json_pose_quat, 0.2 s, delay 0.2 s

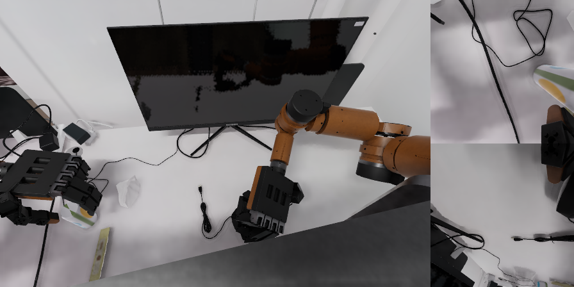R 260 -158 46, 32 36 -88, 52 -84 -16, 55, tips -88 -69 152, -120 -143 148, -82 -145 149, -37 -90 43, -19 -109 35. L 361 358 107, -32 9 -94, 37 -90 -21, 77, tips -93 68 154, -122 150 155, -97 168 153, -37 91 42, -19 109 35. Base. Head -12 55. Camera 96 -13 705, 56 -12 -82, -21 -98 0
{"right": {"position": [0.260, -0.158, 0.046], "rotation": [0.139, -0.936, -0.248, -0.206], "gripper": 0.055, "thumb": [-0.088, -0.069, 0.152], "index": [-0.120, -0.143, 0.148], "middle": [-0.082, -0.145, 0.149], "ring": [-0.037, -0.090, 0.043], "little": [-0.019, -0.109, 0.035]}, "left": {"position": [0.361, 0.358, 0.107], "rotation": [0.077, -0.964, -0.206, 0.148], "gripper": 0.077, "thumb": [-0.093, 0.068, 0.154], "index": [-0.122, 0.150, 0.155], "middle": [-0.097, 0.168, 0.153], "ring": [-0.037, 0.091, 0.042], "little": [-0.019, 0.109, 0.035]}, "base": [0.000, 0.000, 0.000], "head": [-0.211, 0.959]}

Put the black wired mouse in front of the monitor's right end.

{"right": {"position": [0.273, -0.236, 0.045], "rotation": [0.132, -0.943, -0.222, -0.210], "gripper": 0.053, "thumb": [-0.088, -0.068, 0.153], "index": [-0.120, -0.143, 0.147], "little": [-0.019, -0.109, 0.034]}, "left": {"position": [0.364, 0.357, 0.142], "rotation": [0.077, -0.964, -0.206, 0.151], "gripper": 0.076, "thumb": [-0.093, 0.069, 0.153], "index": [-0.123, 0.150, 0.155]}, "base": [0.000, 0.000, 0.001]}
